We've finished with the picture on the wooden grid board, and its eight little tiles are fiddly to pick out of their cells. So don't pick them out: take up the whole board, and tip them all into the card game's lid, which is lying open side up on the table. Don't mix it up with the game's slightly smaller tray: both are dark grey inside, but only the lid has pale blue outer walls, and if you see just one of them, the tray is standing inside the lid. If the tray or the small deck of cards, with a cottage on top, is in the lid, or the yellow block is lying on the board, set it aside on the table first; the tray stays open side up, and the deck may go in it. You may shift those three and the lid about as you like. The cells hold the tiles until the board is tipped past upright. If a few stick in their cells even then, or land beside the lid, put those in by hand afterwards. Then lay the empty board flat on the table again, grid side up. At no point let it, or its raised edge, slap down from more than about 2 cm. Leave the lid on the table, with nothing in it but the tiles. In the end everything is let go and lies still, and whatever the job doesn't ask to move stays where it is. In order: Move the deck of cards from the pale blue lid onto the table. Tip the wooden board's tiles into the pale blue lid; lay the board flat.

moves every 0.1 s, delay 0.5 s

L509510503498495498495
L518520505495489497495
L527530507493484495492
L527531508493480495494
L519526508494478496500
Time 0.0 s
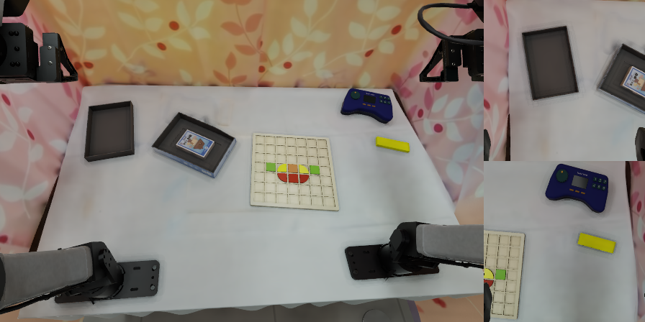C561 R599577340497589546600500507098 L423576329498587549600498507098

L518527510494476496494
L519530511494475496495
L518529509494477496500
L519530508493477496494
L520530509493476496494
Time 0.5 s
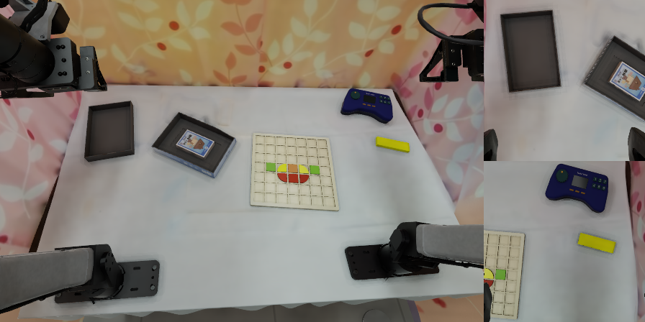C561 R599577340497589546600500507098 L435586331498591540598494518088

L520529507493478497500
L521531507492478497500
L521531506492477497500
L520529505493479497500
L522531505492479497500
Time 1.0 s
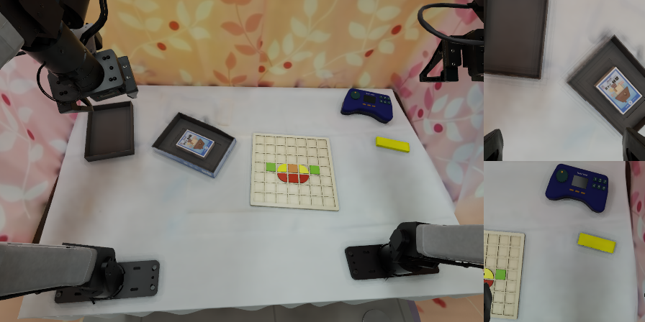C561 R599577340497589546600500507098 L445597335495595531591491540078

L523532505491478497500
L521530504491480497500
L523530505491479497500
L526528506492479496500
L526524506493480496500
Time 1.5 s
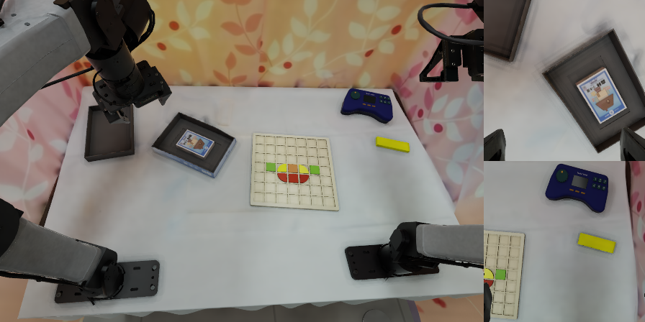C561 R599577340497589546600500507098 L455608339495598521580491559078

L527525505493481495500
L525523504493481495500
L523521503493483496500
L520518502493485496500
L514516500494489497500
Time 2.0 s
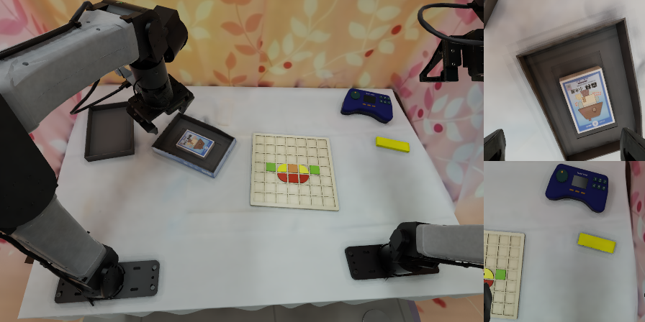C561 R599577340497589546600500507098 L465621342495599510565495576078

L509514498495491498500
L506512497496494499500
L505512496496495500500
L504513494495497501500
L503515493494497501500
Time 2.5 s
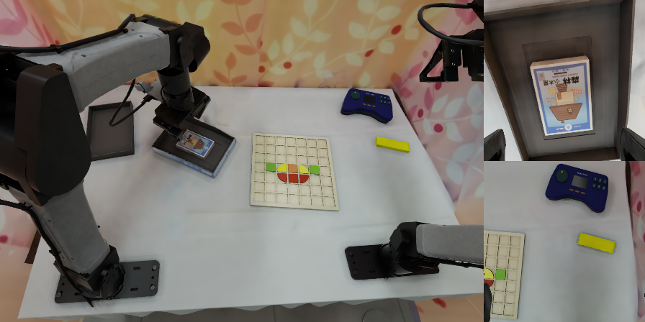C561 R599577340497589546600500507098 L473630345500600504550497587078

L502516492494497501500
L501515491494497501500
L500512490494498502500
L499510489494499502500
L498509489494499502500
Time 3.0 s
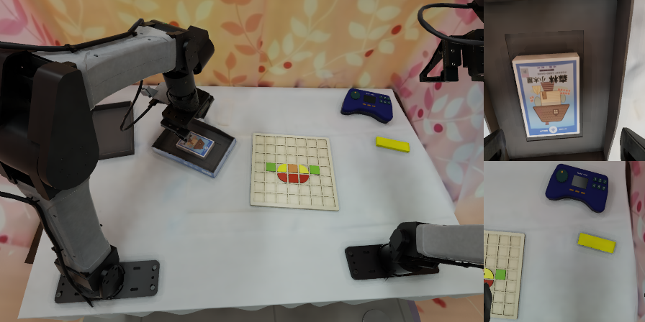C561 R599577340497589546600500507098 L475633347502600505546495589078

L498508489494499502500
L497508489494499502500
L497508489494499502500
L497507489494499502500
L497505490495499502500
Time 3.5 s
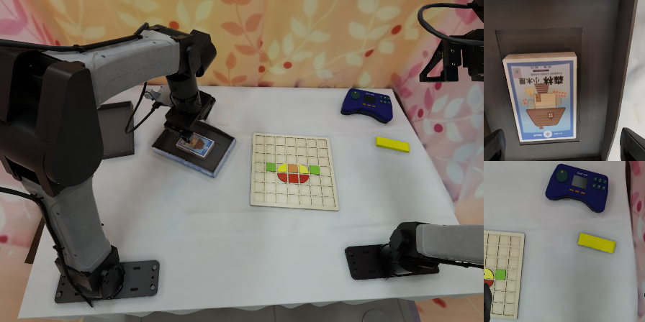C561 R599577340497589546600500507098 L476635347503600505544495590078

L498502493497500502500
L499500496
hold
hold
hold
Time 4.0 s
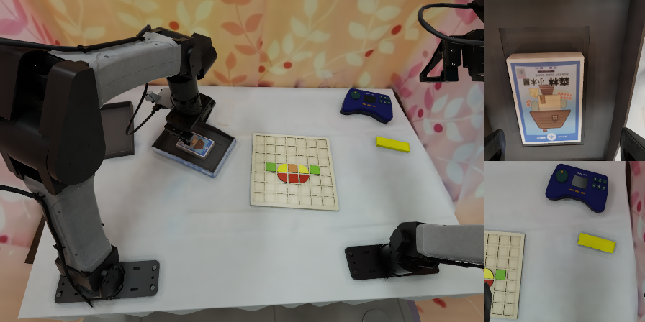C561 R599577340497589546600500507098 L476636346502600501543498590078

hold
hold
hold
hold
hold
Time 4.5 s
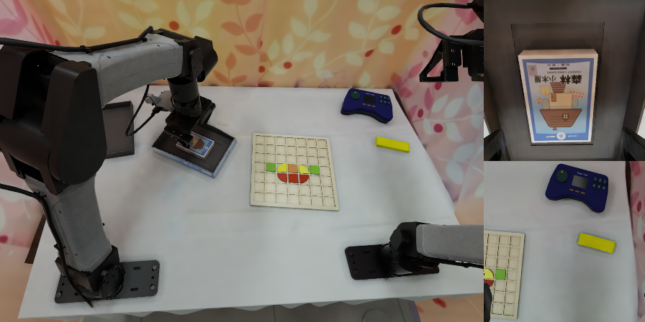C561 R599577340497589546600500507098 L476637344501600499543501590078

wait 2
L497510502
L495520502
L495525501
L496524502
L498520505
L499517506
L499512506
L498507505
L498503505502500499492
L498502503501500499492
L497502502501500500484
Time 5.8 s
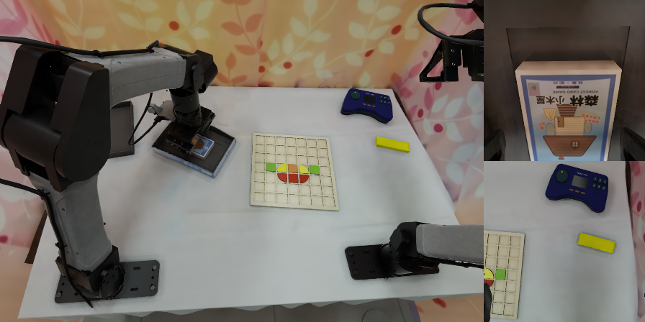C561 R599577340497589546600500507098 L475645343500600498543502590078

L497502502501500500484
L498502501500500500484
L498501501500500500484
L498501501500500500492
L498501501500500500492
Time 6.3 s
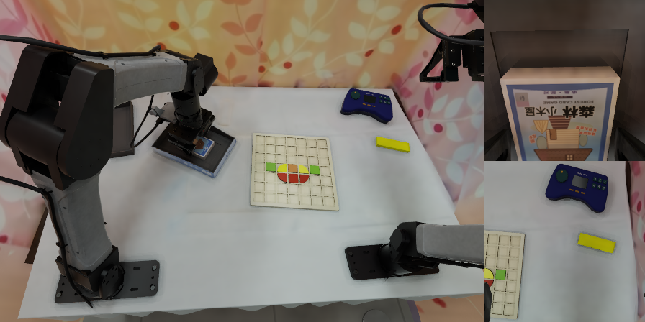C561 R599577340497589546600500507098 L475647344500600499543501590065

L499501501500500500492
hold
L499493501
L499486501
L499476500
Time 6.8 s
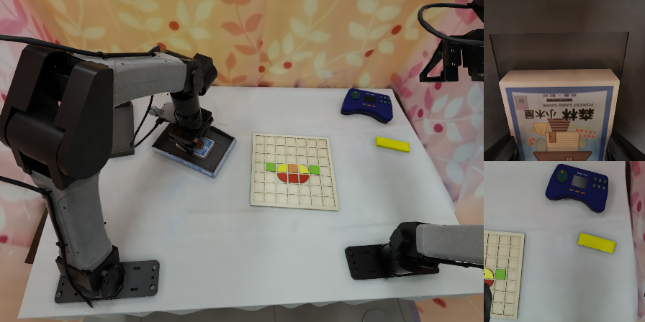C561 R599577340497589546600500507098 L475647344501600499543501590057

L499466500
L503461500
L504459499
L503466497
L503472496
L503476496
L504477498503500498490
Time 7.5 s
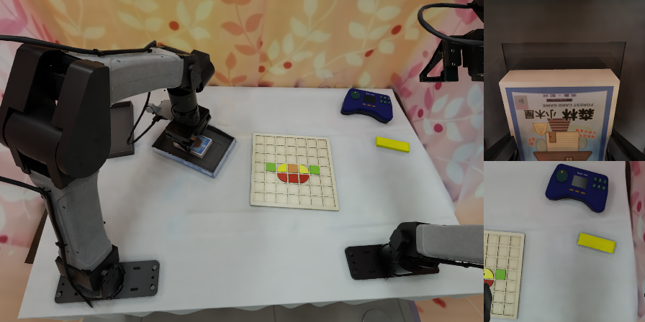C561 R599577340497589546600500507098 L474643345500600498543502590057

L505477500504500498490
L505477500504500498490
L505479501504500498490
L504487501
L502496499
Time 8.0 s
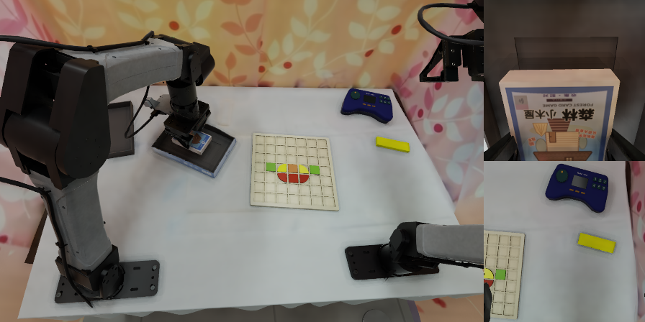C561 R599577340497589546600500507098 L474640344499600495543505590057

L501503498
L501504499
L501504499
L501504499
L501504499
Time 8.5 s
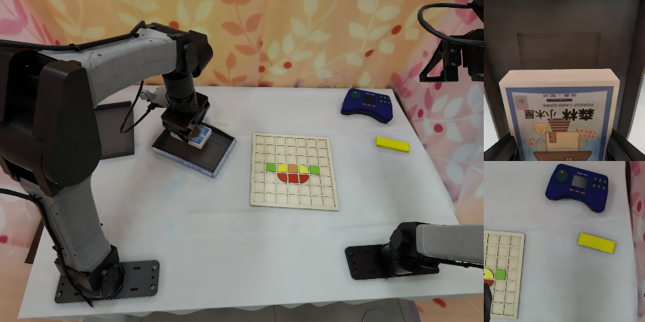C561 R599577340497589546600500507098 L474634345501600500543499590057

L501503500
L500503500
L500503500
L500503500
L500503500
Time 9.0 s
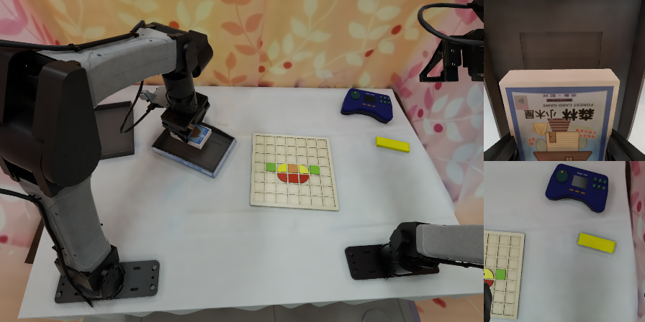C561 R599577340497589546600500507098 L474634344501600500543500590057

L496502489
L492500478
L488497465
L488487462
L490483466505501498490
L489487467505500498490
L488495465503500498490
L487499464
L488505465
L490508469503500498490
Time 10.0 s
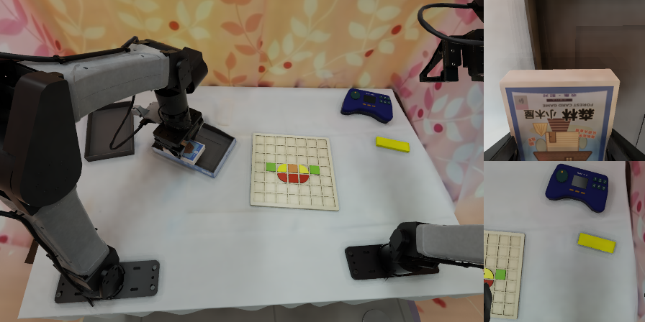C561 R599577340497589546600500507098 L470635331499600496543504590057

L493509476503500498490
L497513487503500498490
L501515497504500498490
L502517501503500498490
L503513502503500498490
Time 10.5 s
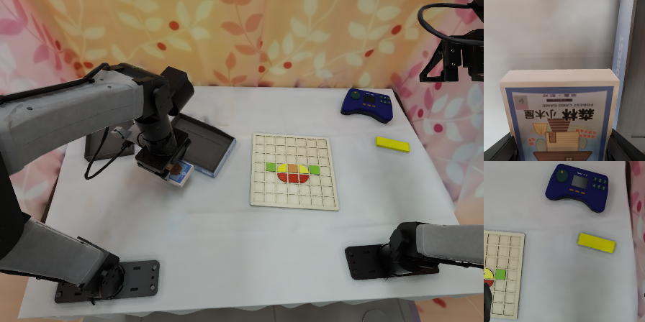C561 R599577340497589546600500507098 L464636315499600497543503590057

L503511504503500498490
L502511503
L502512502
L501512501
L501511501
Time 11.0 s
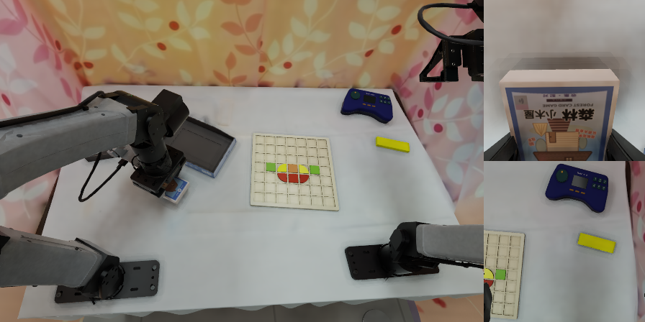C561 R599577340497589546600500507098 L463642310500600498543502590057

L501511501
L501509501
L501506501
L501504500
L501503500500500500514
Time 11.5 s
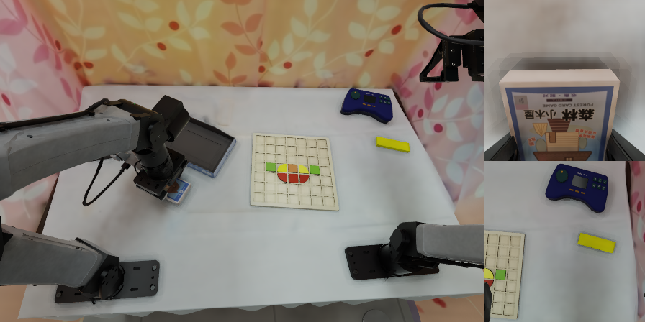C561 R599577340497589546600500507098 L463646311500600499543500590057

L501503500500500500514
L501503500500500500511
L500502499
L499502498
hold
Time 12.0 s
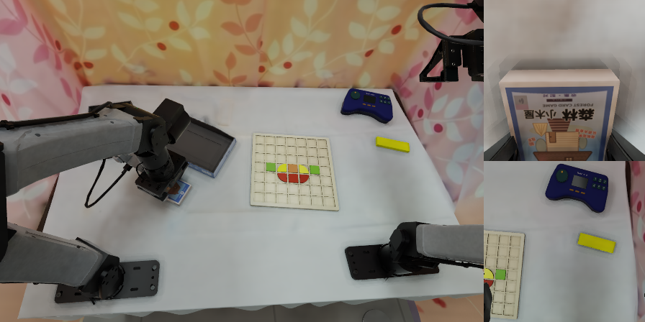C561 R599577340497589546600500507098 L463647311501600500543500590059

hold
hold
hold
hold
R492508495497495497492 L500486500
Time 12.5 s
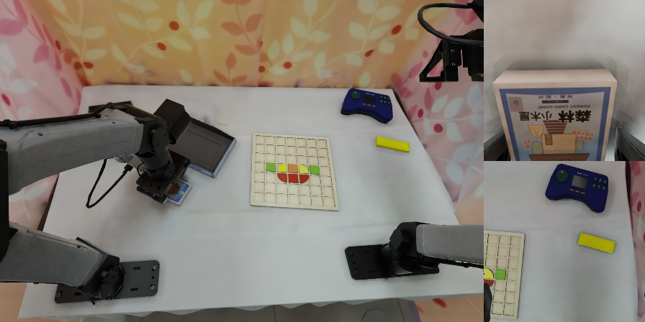C561 R599577340497589546600500507098 L463648311501600500543500590070

R484515490494489494492 L500472500
R479521486493486493484 L497458501501502500500
R479519483493485492486 L495448504503504500500
R483517482494487491491 L491445502504506501500
R489510487496491493500 L490460498501506502500
R488513485495490492488 L482464500503510505500
R485517484493487491492 L474465503505514507500
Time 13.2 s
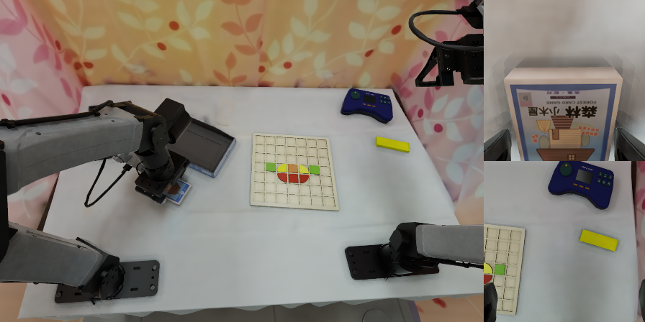C561 R595581339496591541599498515086 L463644311500600499543501590070

R485517483493487492493 L475465506507515506500
R484519482493486491486 L473460509509518506500
R483520481492486490492 L472459510509520507500
R485517482493487491493 L475464509508518507500
R485517482493487491486 L475462510509520508500
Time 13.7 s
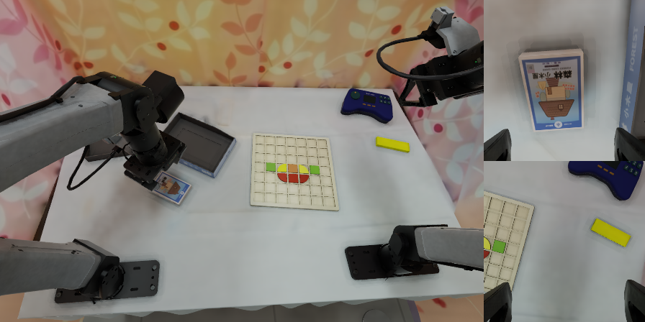C561 R587588335498594534595491530067 L461630313500600502551498586070

R486520482492487490492 L473460509510521508500
R487519483492488491493 L476464509509519507500
R486521482491487490485 L474461510510520507500
R485522482491487489492 L474459510510521508500
R487520483492488490493 L477463510510519507500
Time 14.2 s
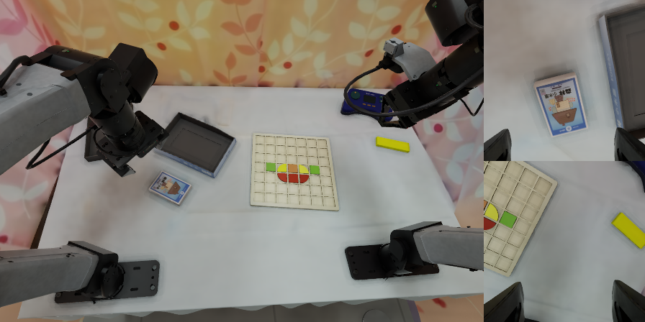C561 R579595329501597526586486549049 L453618316496599512566494575070

R486521483491488490493 L477460510511520507500
R487521483491488490493 L476458510511522507500
R488519484492490491500 L478462510510519506500
R487521483491489490500 L479459510511521506500
R486521483492488489500 L481459510511523506500
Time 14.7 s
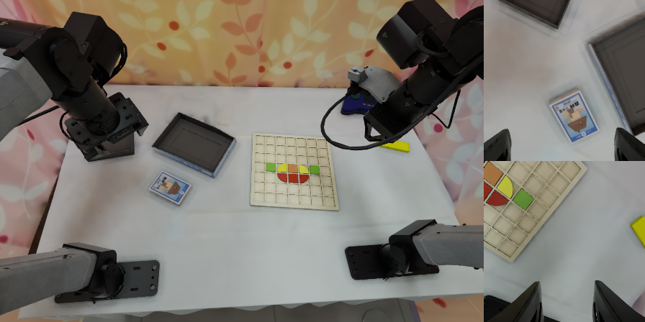C561 R570602323506598517572484567034 L444606320494597522580492559070

R488519484493489490500 L484462509511521505500
R487521484492488490500 L483460511512522505500
R486520484492488490500 L483460511511524506500
R487518486493489491500 L485463511511521505500
R485521484492487490500 L486463512511522505500
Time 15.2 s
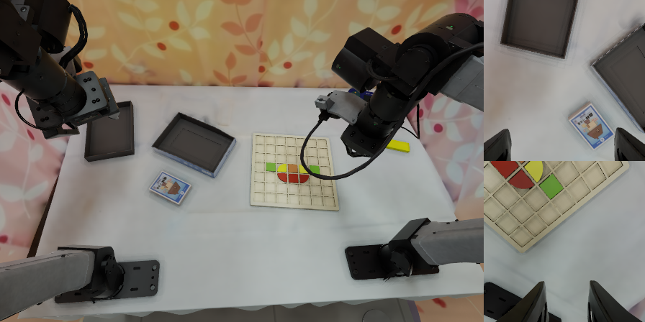C561 R563610318513599510558484580028 L434595323492595531591494542070

R483523482491485489500 L486465512510522505500
R478527479490481487500 L490471510508518504500
R477528478489480487500 L497479507507513503500
R485518485492486491500 L504488503505510502500
R487513488493488493500 L503490503505506501500
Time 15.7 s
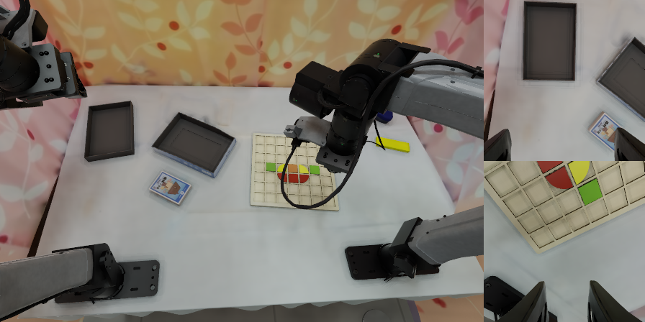C561 R555617313522598504542487590028 L426583327494591542597496522070

R486509490494488494500 L502489504505504501500
R485511489493487493500 L502489504506503500500
R489510489493489493500 L502489504505503500500
R495509492495493495500 L501491504505502500500
R499507493496495497500 L500493503504501501500
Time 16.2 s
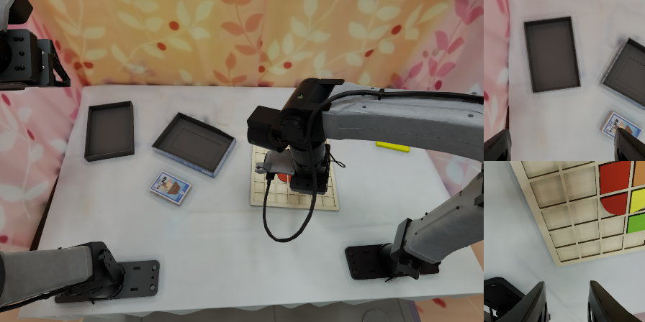C561 R546628306535594500521492597028 L423579328497590544599498510070

R500507494496496497500 L499496502
R501509493496497496500 L498497501
R503510492496497495500 L499498500
R503510492496497495500
R504510491496497495500
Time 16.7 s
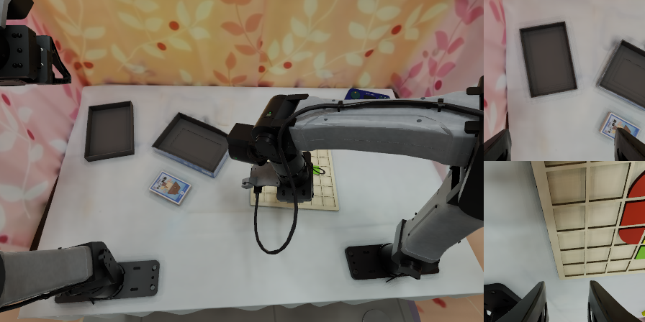C561 R541633304539592500510495599028 L424577329499588547600498506070

R506509492496497495500
R507506492496498495500
R507503493496498496500
R508502493496498496500
R508501492496498495500
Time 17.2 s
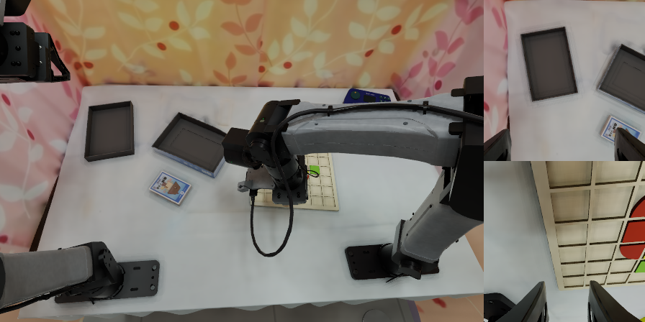C561 R539636304539592501507496600028 L424576329498587549600498506070

R509501492496499495500
R508500493496499495500
R508500494497499496500
R506499496498499497500
R504498497
